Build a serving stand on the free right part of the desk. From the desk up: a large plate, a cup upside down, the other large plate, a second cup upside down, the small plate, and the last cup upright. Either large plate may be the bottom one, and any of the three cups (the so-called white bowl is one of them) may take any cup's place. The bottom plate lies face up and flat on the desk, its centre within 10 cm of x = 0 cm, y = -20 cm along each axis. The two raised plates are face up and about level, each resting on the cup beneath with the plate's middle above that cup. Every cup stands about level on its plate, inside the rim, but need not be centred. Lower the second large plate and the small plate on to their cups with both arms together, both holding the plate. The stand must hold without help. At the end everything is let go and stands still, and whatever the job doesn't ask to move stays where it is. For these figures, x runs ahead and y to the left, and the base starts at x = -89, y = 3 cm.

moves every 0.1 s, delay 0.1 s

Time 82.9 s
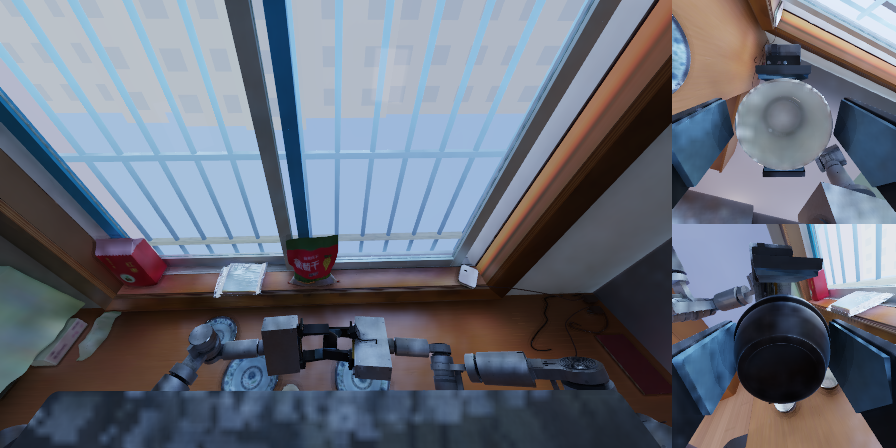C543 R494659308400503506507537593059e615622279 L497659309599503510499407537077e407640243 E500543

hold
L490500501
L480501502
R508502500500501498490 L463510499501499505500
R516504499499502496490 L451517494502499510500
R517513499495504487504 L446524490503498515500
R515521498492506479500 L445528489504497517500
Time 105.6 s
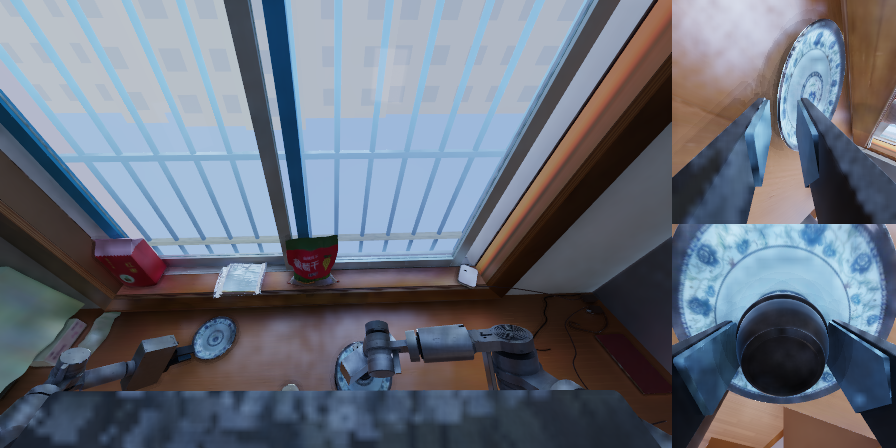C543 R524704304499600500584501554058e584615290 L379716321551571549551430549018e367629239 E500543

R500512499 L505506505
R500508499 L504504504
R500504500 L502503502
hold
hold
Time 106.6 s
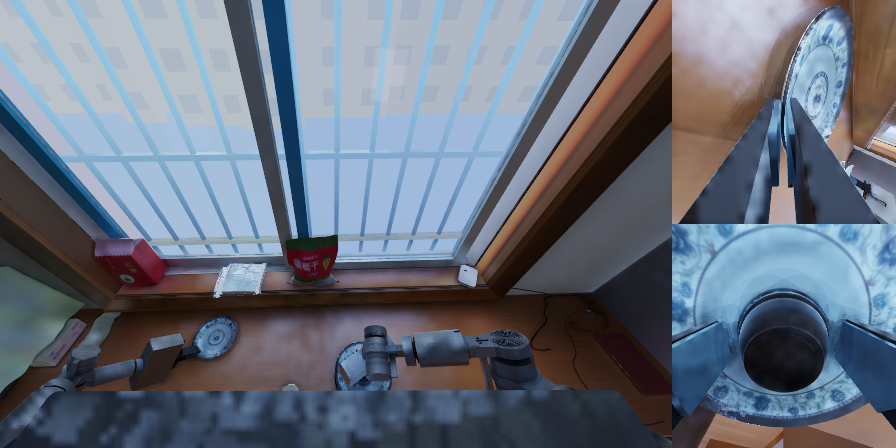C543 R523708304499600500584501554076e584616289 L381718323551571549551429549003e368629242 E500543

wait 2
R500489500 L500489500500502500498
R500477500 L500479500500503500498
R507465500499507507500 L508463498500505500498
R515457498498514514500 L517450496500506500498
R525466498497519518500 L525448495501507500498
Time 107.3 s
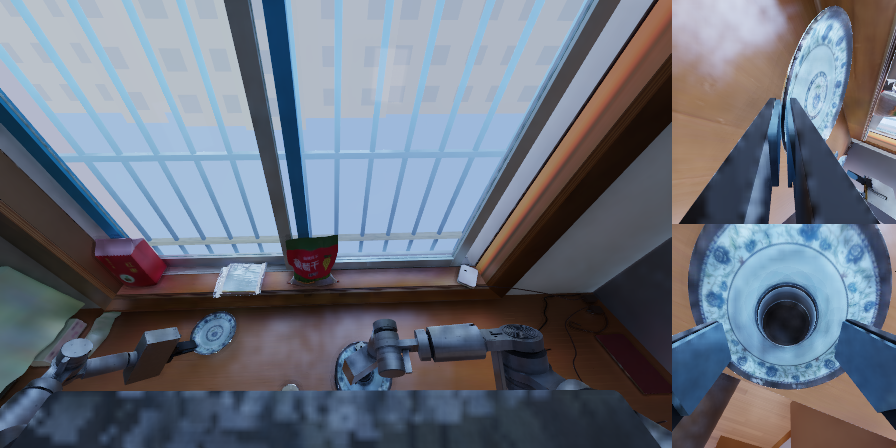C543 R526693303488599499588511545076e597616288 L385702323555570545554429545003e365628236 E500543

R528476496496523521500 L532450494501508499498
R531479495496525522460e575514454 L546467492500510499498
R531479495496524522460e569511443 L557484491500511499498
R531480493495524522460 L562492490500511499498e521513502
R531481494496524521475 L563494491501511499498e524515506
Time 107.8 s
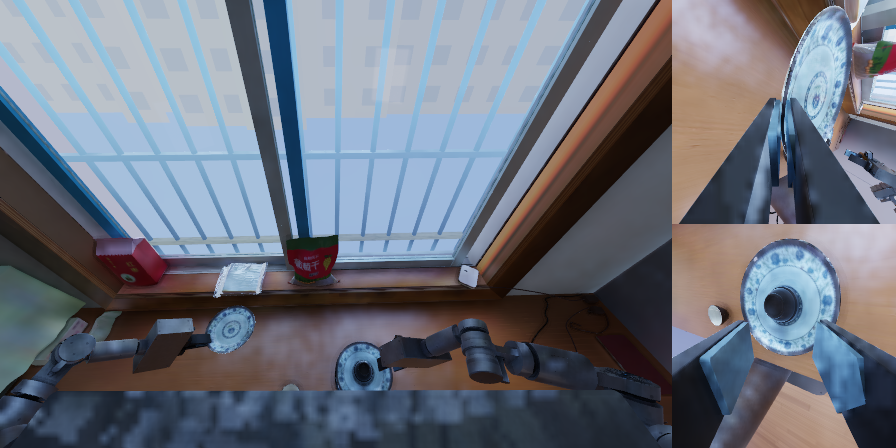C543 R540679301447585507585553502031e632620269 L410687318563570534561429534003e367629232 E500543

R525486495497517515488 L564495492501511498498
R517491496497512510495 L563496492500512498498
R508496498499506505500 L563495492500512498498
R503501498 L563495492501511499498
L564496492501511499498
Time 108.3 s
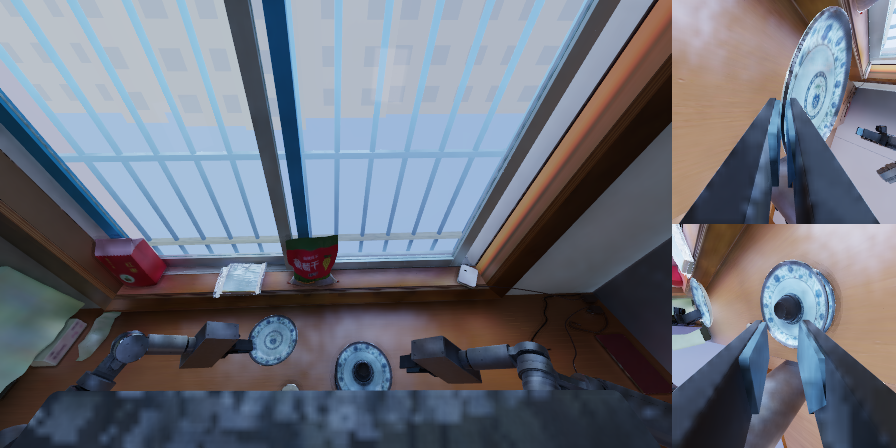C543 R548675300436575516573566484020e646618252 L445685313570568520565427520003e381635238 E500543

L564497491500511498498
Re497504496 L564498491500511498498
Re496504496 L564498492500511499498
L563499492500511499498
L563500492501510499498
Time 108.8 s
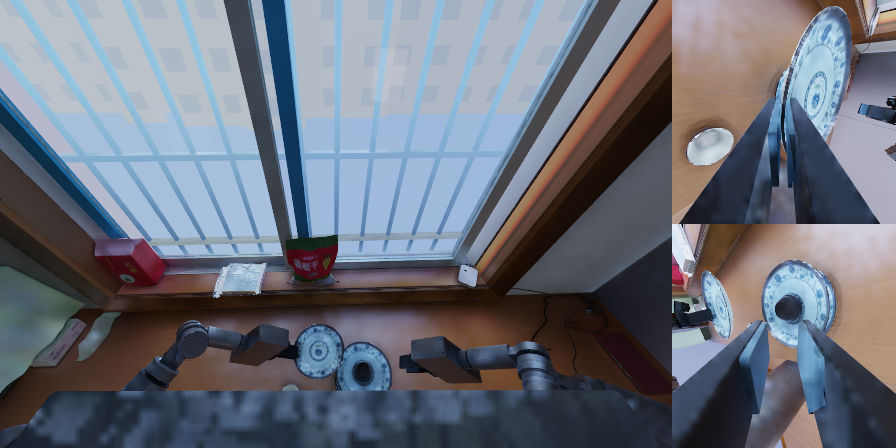C543 R548675300435575516573567484020e646619251 L480684309574567504566425506003e399639248 E500543

L562500492501510499498
L561499491500510498498
L544499494500507499498
L529500496500505500498
L514500498e501497513
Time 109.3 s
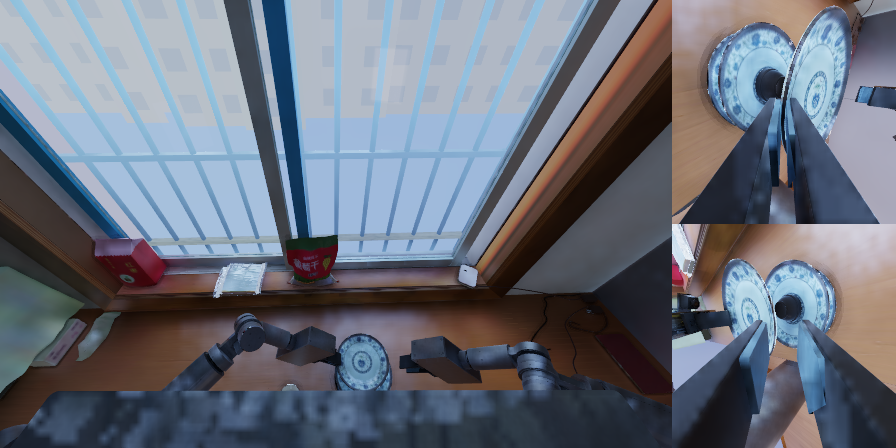C543 R548675300435575516573566484020e646619251 L506685305575566494566425496003e415638257 E500543

L503499500e493499508
L499501500
hold
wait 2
R494505499499500499500
R488511499499500497500
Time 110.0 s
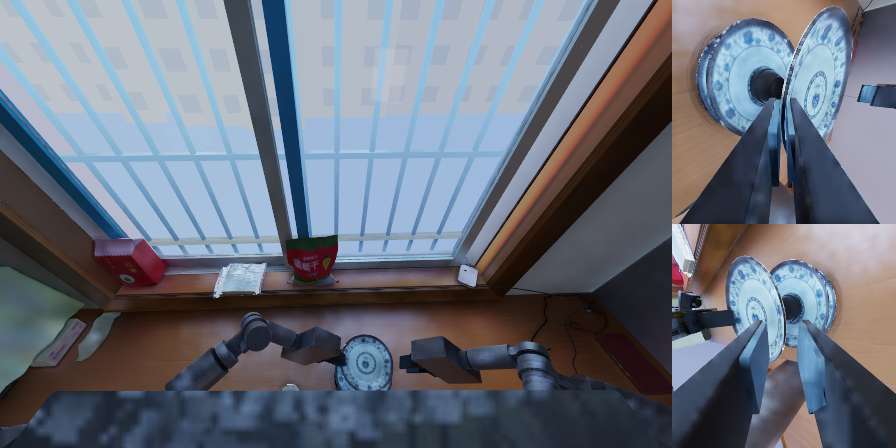C543 R547676300436575515574566484020e644620251 L507685305575566493566425495003e415637259 E500543

R485513500
R485514501
R489513501
R491510501
R494507501
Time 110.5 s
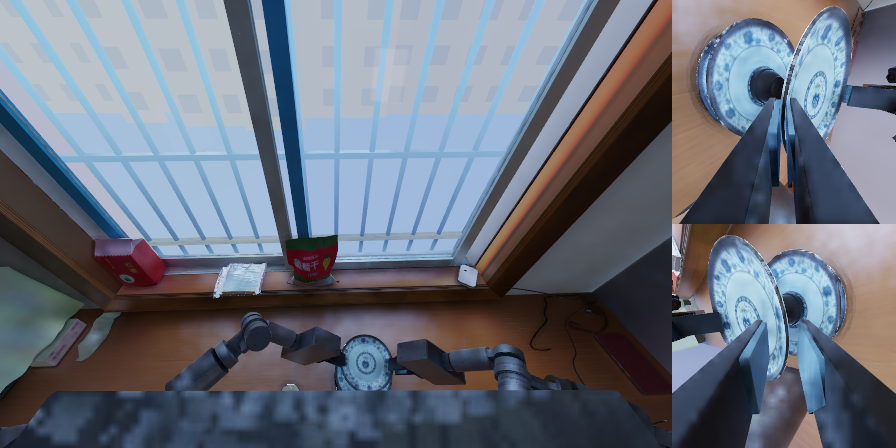C543 R541683301438577515575564483020e638624252 L507685305575566493566425494003e415637259 E500543

R495505501
R498503500500500499481e494504497
R499500500500500499481e496503497
hold
hold
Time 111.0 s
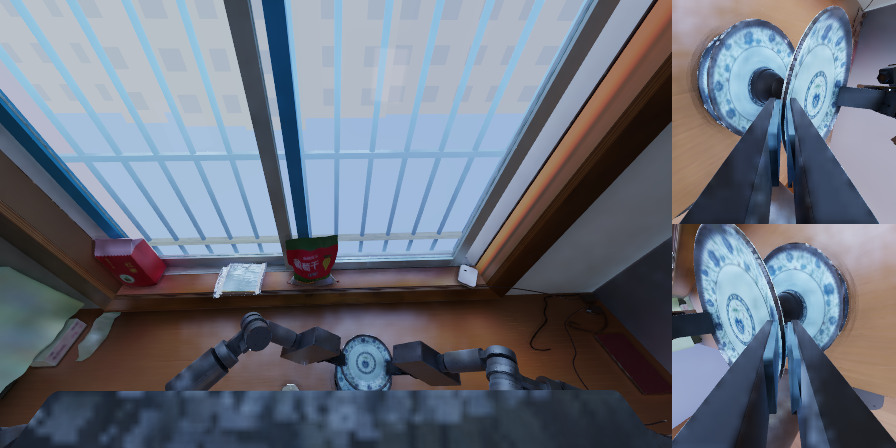C543 R540684300439578515576563484005e635626252 L507685305575566493566425494003e415637259 E500543

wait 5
R500505500500500501508 L500505500500500500508
R500510500 L500509501
R501518500499500501500 L499516500499500502500
R500525501499500502500 L499522500499500503500e495497511
R500523501 L500520500e494497512
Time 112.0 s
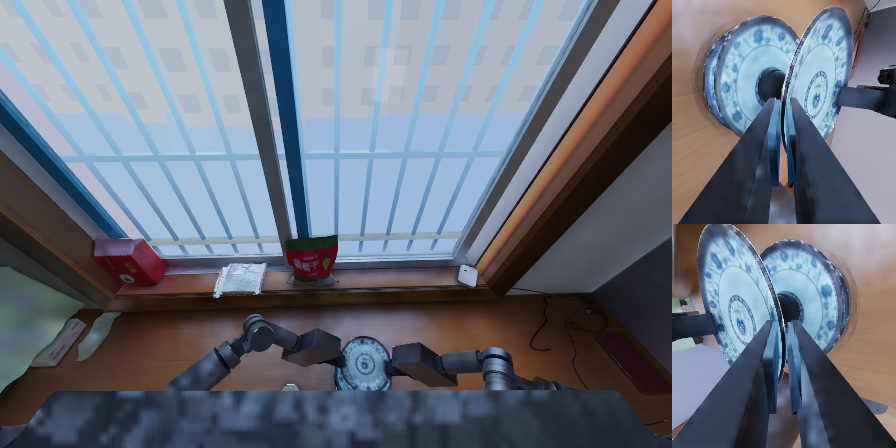C543 R540692301437576515574565483006e635626252 L507692306574567493567426496004e415637260 E500543

R501519500499500501500 L499518500500501502500
R500514499 L500514500
R501511499 L500510500
R501508500 L500507500
R500506500 L500506500e494498508
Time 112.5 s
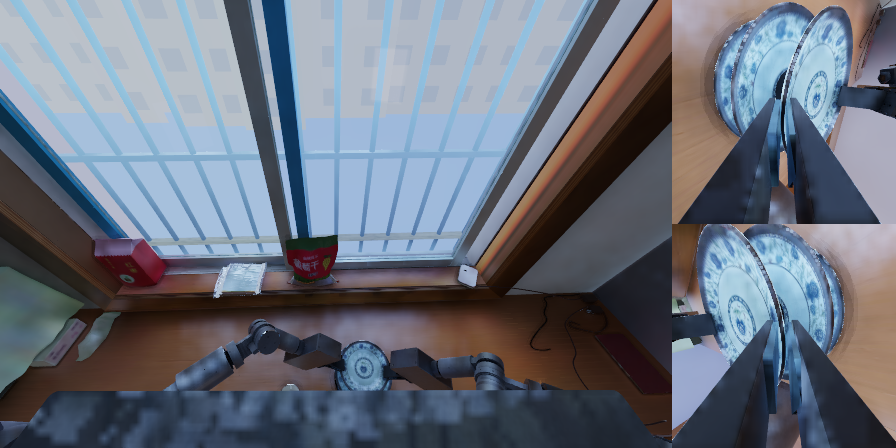C543 R540699301436575514573566482006e634627252 L507698305573568493568427497004e414636263 E500543

R500504500 L500503500e493498508
hold
hold
hold
R500500499500500500514 L500500500500500500514
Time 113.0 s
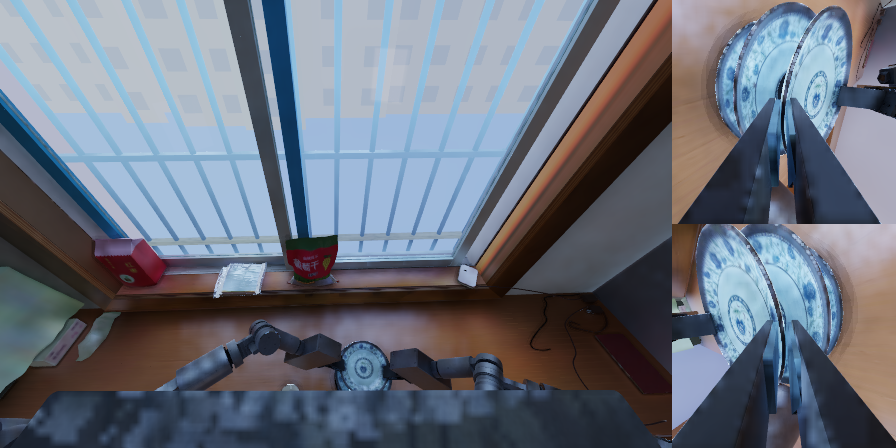C543 R540699301435575514573566483006e633627252 L507699306573568493568427496004e413635265 E500543

R500500500500500500512 L500500500500500500514
L500500500500500500505
hold
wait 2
R504496499 L492493501
R508491498 L484486502
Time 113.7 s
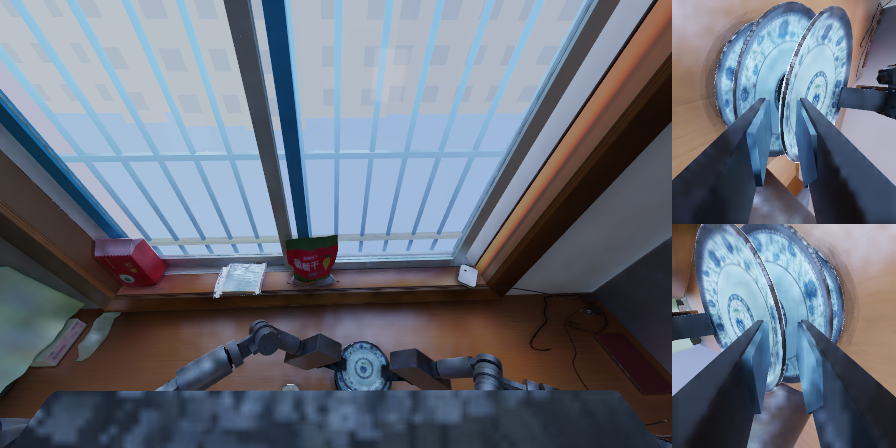C543 R539699301435575514573566483018e635626252 L506697306573568492568427495017e410635265 E500543

R514484497 L475486498509509499500
R519478496 L468487493519518498500
R522476496 L466494490522520499500
R522476496 L467499489523521499500
R516483497 L467505488523522499500
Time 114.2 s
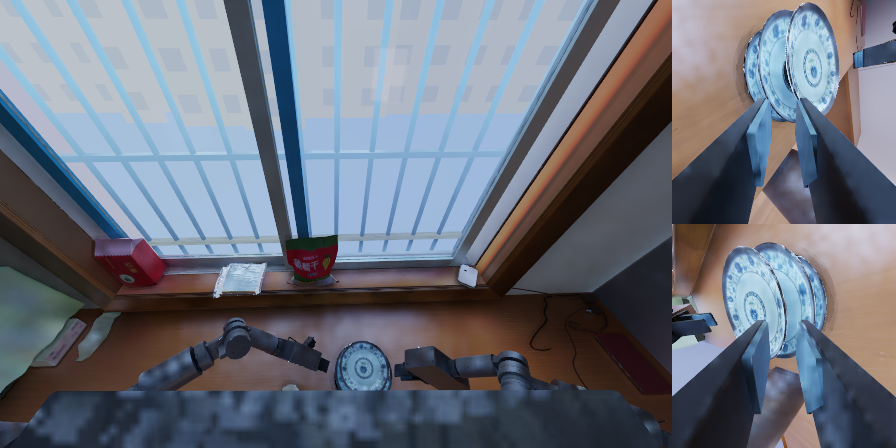C543 R549687299435575514573566483018e643621249 L490692302572569493558434452017e394635263 E500543

R511489498 L467510489522521499500
R505495499 L467513489522521499540e474497487
L467515489523522499540e477498484
L468515489522521498540
L468516489522521499524
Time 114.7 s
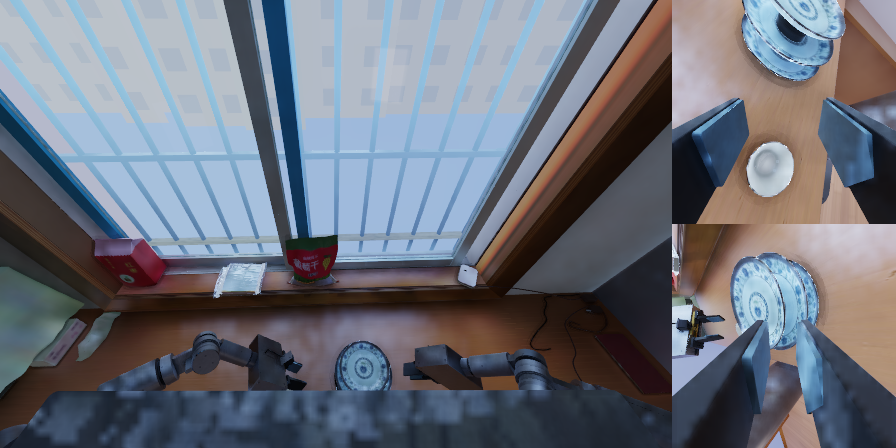C543 R552684298435575514573566483018e647619248 L473698297572569494526465410068e378632258 E500543

L468516488522521499508
L469515488521520499500e479493488
Re498503496 L476511492516515500500e488498487
Re498503495 L484507494510510499500
L492504497505505500500
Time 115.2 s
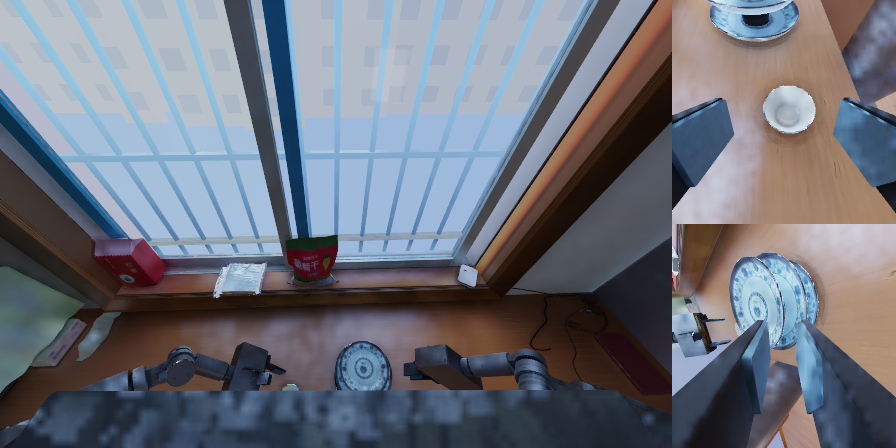C543 R552684298435575514573566483018e646619248 L460704292572570494493499400076e368629255 E500543

L497502500
hold
hold
hold
L508507498
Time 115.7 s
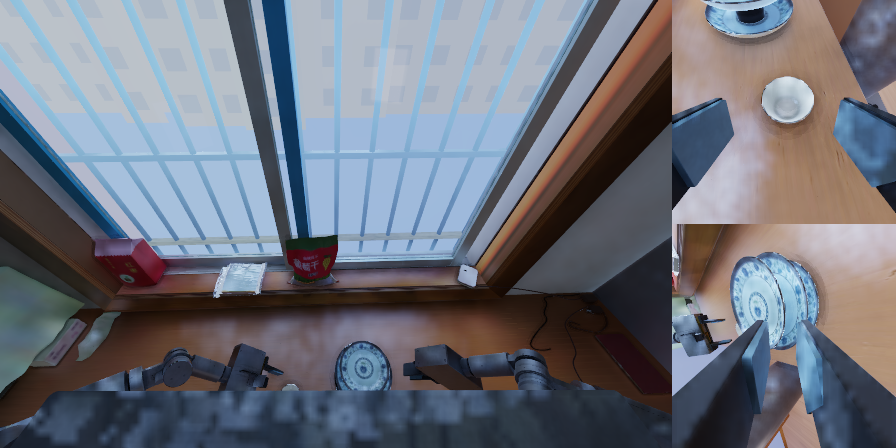C543 R552684298435575514573566483018e646619247 L459705292571571494492500400076e368629254 E500543

L516515496
L519517495
L519518496e525513493
L515514498e522511493
L512509499
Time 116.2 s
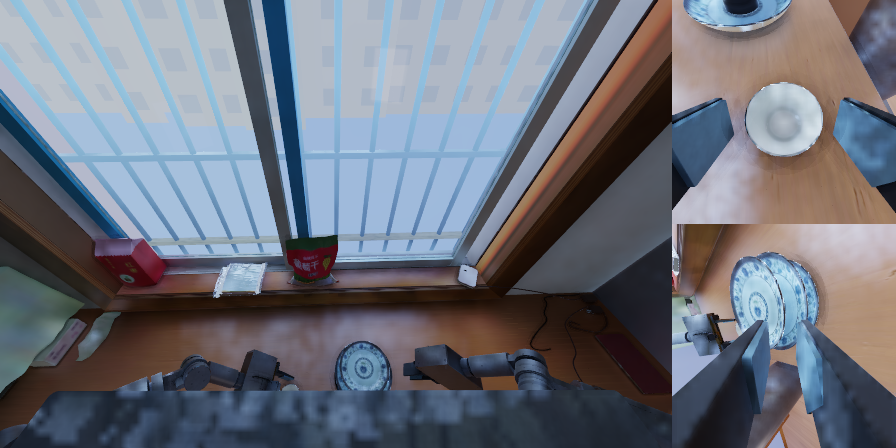C543 R552684298435575514573566483018e646619247 L468713290571570494492499400076e376633253 E500543

L506504500
hold
hold
hold
L499501500500500500475
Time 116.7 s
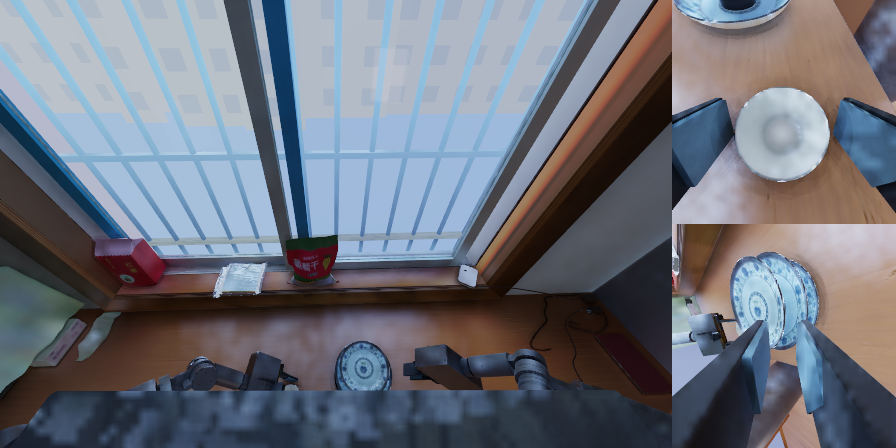C543 R552684298435575514573566483018e646619247 L469714289571570494492499400076e379634253 E500543

L500501500500500500475
L500500500500500500489
L500500500500500500492
L500500500500500500492
L500500500500500500492
L500491500
L500481500
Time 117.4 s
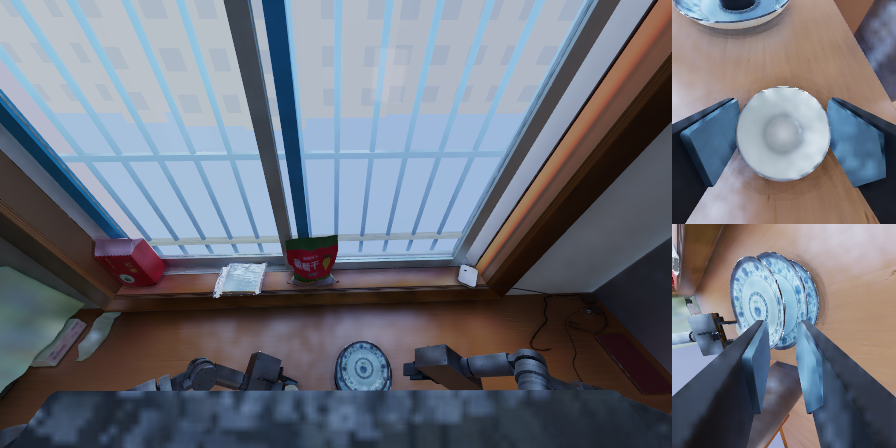C543 R552684298435575514573566483018e646619247 L469713290571570494492500400060e380635252 E500543

L512468503500499499490
L524458506500498499490
L535456508500497500490e524509495
L542458510500497500490e537512497
L550463513501496498490
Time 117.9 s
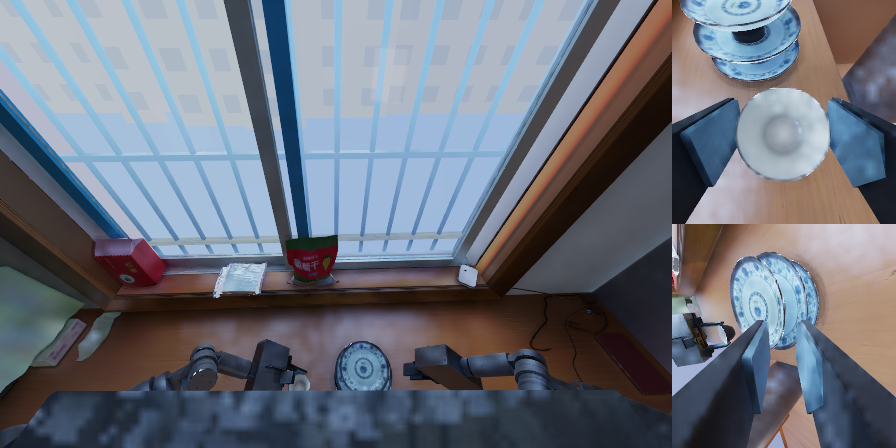C543 R552684298435575514573566483018e646619247 L482693293570571496496499400060e387636252 E500543

L554469514501496499490
L557481514500496499490
L559491516500495499490
L557496515500495500490e559496505
L556497513500496499490e555492506
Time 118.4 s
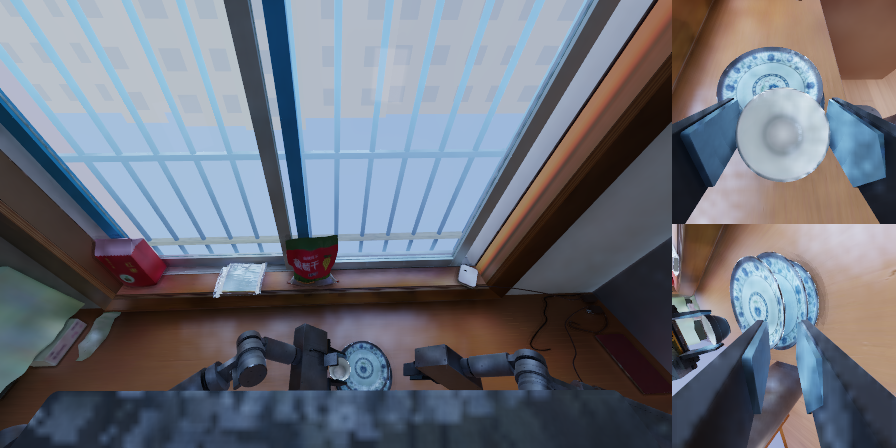C543 R552684298435575514573566483018e646619247 L513684301571571503504500400060e412638256 E500543

L542497509500497499490
L527498507
L513499504
L503499501
hold
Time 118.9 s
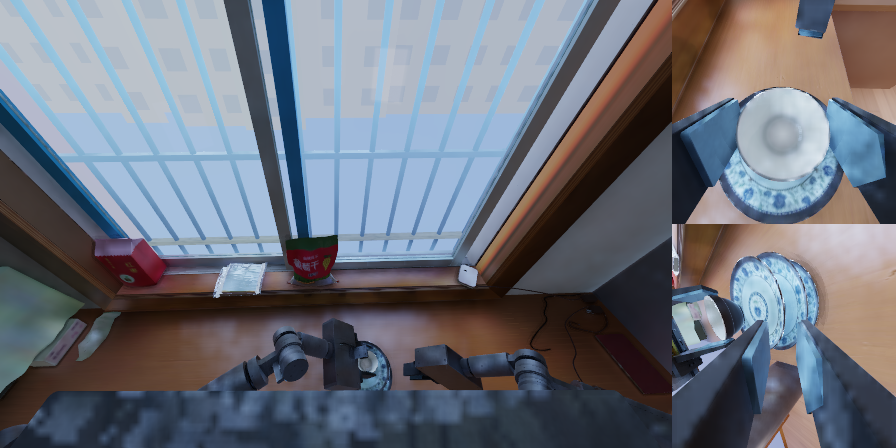C543 R552684298435575514573566483018e646619247 L526684304571570505507500400060e427635258 E500543

hold
L498509502
L497518503
L498518502
L499516501
L499512500
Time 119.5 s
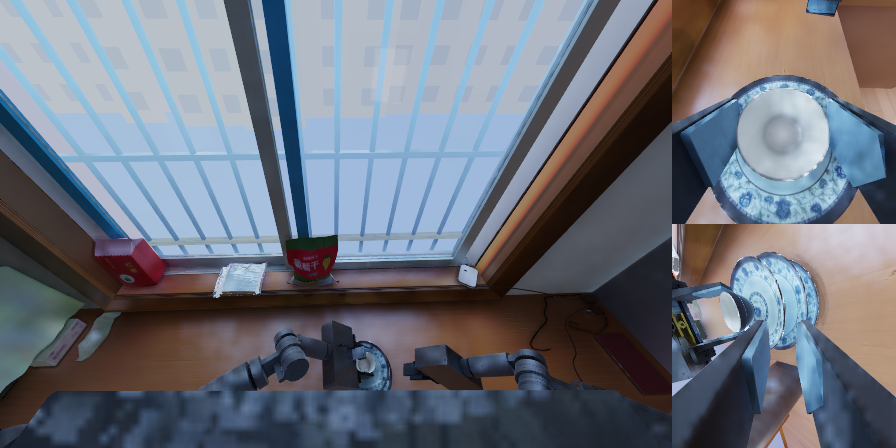C543 R552684298435575514573566483018e646619247 L525691305571570505508500400060e426635259 E500543

L500508500e496499506
L500504501e496499506
hold
hold
hold
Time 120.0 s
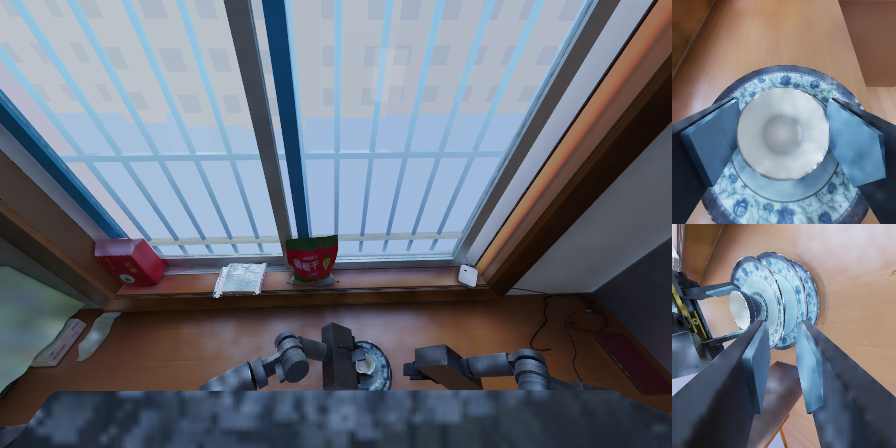C543 R552684298435575514573566483018e646619247 L525693305571570505507500400060e425635260 E500543

L500499500500499500517
L500500500500499500517
L501500499500500500508
hold
hold
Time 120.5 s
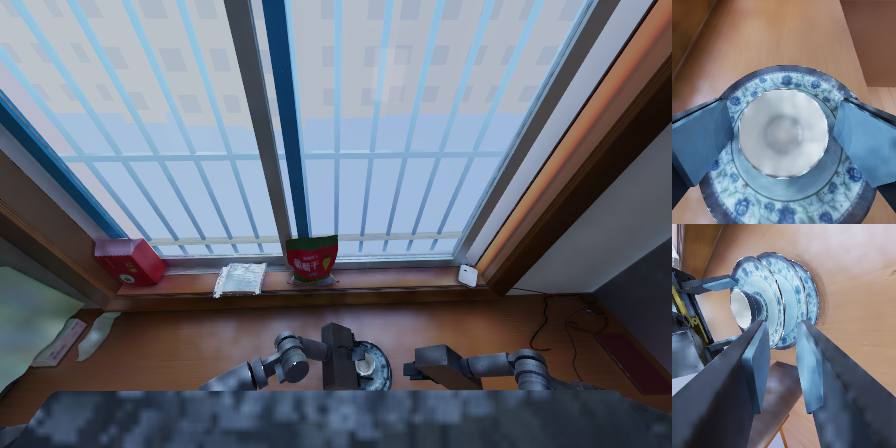C543 R552684298435575514573566483018e646619247 L525693305571570506508500400076e424635260 E500543

hold
L495493500
L490486499
L481475499
L474466498
L472465499
L472466498
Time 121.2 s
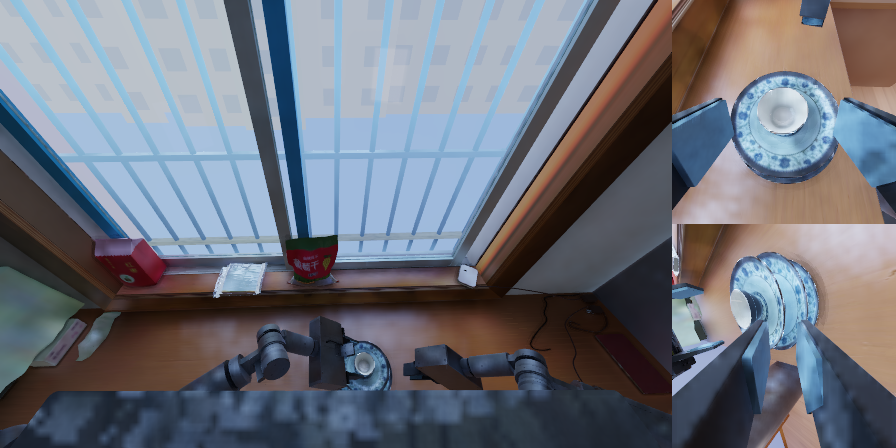C543 R552684298435575514573566483018e646619247 L514679305571570506508500400076e417637258 E500543

L479475498
L486483500
L493491500
L499498500e503501497
hold
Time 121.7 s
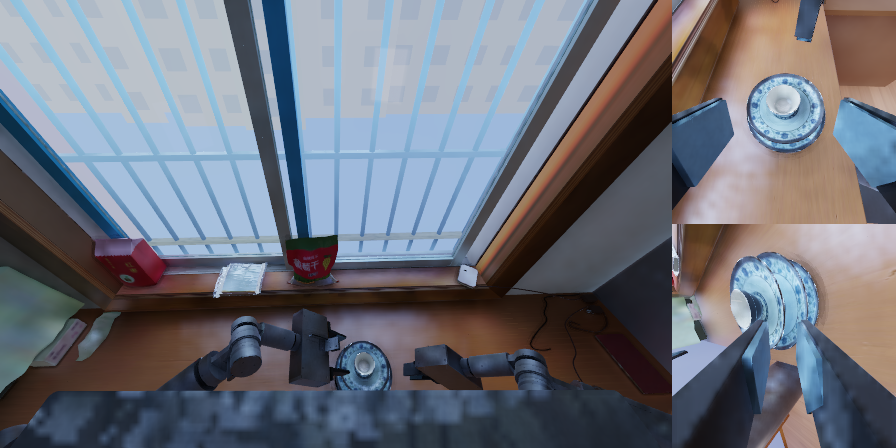C543 R552684298435575514573566483018e646619247 L507671304571570506508500400076e411638258 E500543

hold
hold
hold
hold
hold
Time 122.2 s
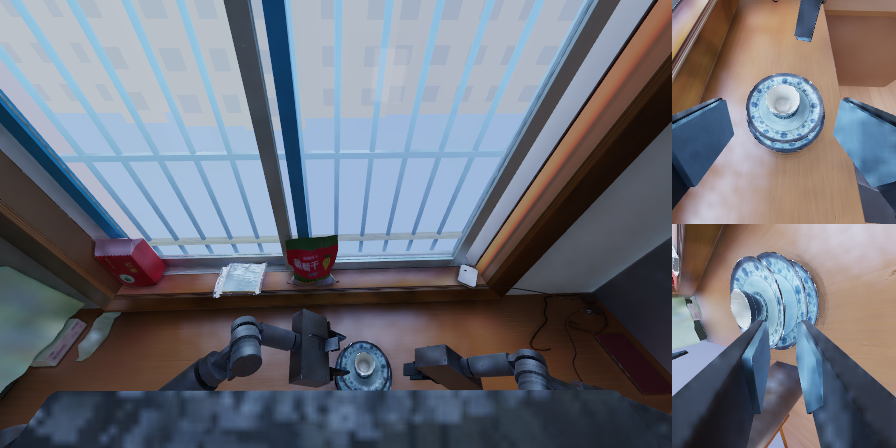C543 R552684298435575514573566483018e646619247 L507671304571570506508500400076e412638258 E500543

hold
hold
hold
hold
hold
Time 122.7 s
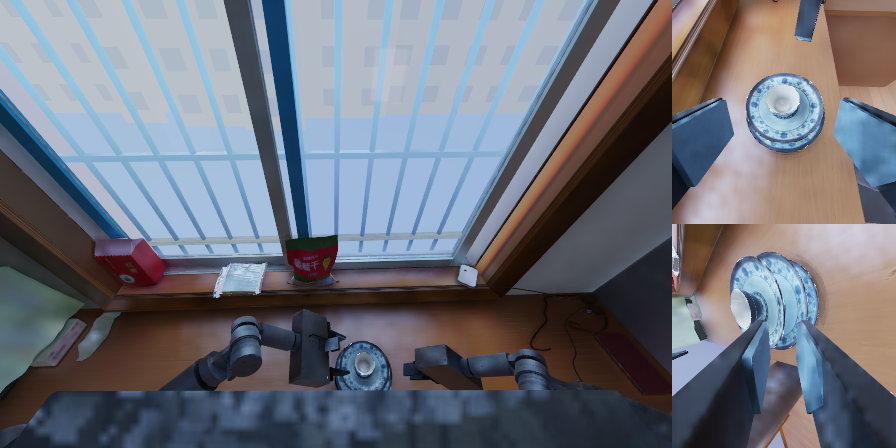C543 R552684298435575514573566483018e646619247 L507671304571570506508500400076e412638258 E500543

hold
hold
hold
hold
hold
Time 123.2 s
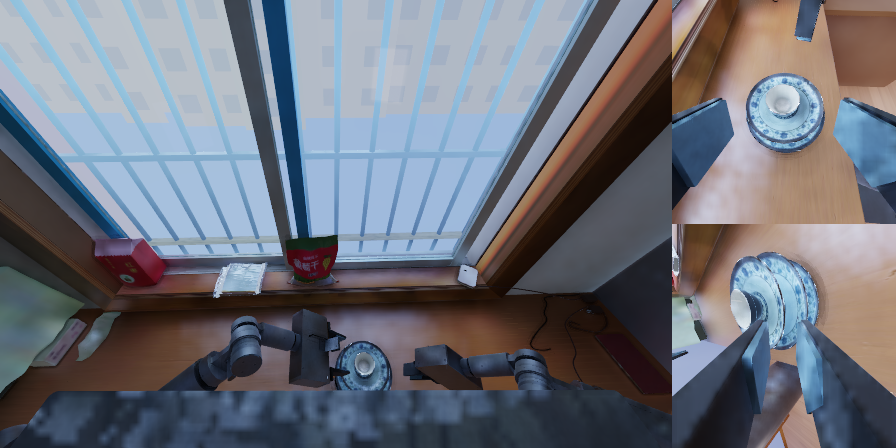C543 R552684298435575514573566483018e646619247 L507671304571570506508500400076e412638258 E500543

done
